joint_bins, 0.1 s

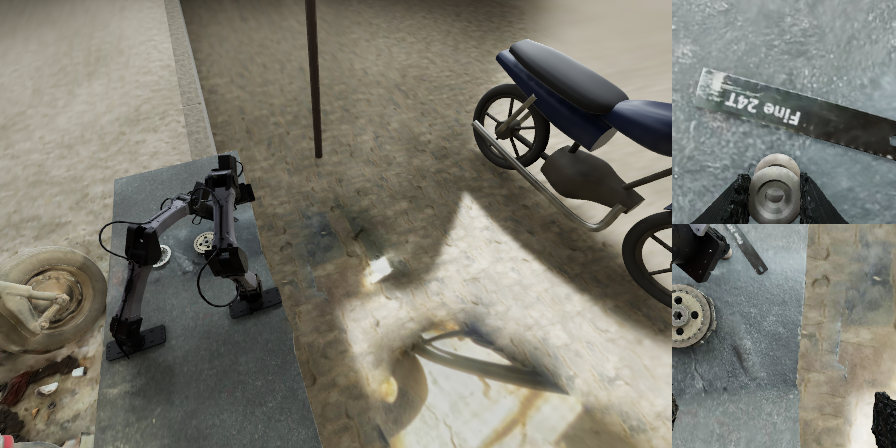R joints -13 78 98 -85 -6 -13, 275 -263 570, 44 1 -90, 1 -100 0, 94. L joints -39 144 126 -46 0 0, 463 -151 308, 35 -27 -90, -62 -78 -1, 25. Camera -599 -332 1509, 56 -21 -81, -35 -94 0

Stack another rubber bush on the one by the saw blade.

128 128 128 128 128 128 255 128 128 128 128 128 128 54
